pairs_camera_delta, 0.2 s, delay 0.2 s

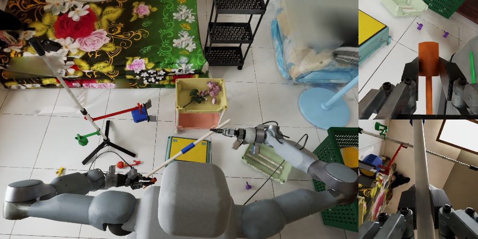R 164 53 1111, -99 -13 7, -6 -12 -99, 15. L -143 331 1198, 92 13 37, 23 61 -76, 23. Camera 1535, 2 -45 -89

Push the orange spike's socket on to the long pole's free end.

R: position x=+0 y=+1 z=+0 rotation rx=+0.0 ry=+0.1 rz=-0.2 grip=-15 | L: position x=-20 y=-6 z=-47 rotation rx=-4.9 ry=+2.9 rz=-9.1 grip=-23
